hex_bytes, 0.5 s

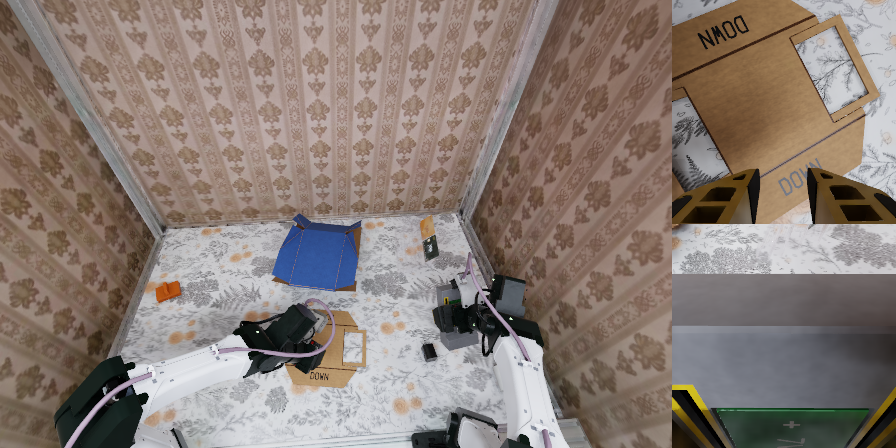R 295 740 379, -16 77 61, 97 1 24, 82. L -70 807 304, 37 88 31, 83 -16 -53, 29. Camera 896, -1 74 67, 100 1 0

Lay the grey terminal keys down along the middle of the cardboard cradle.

8008008007FF807807916980A129B28F65C15DAB12
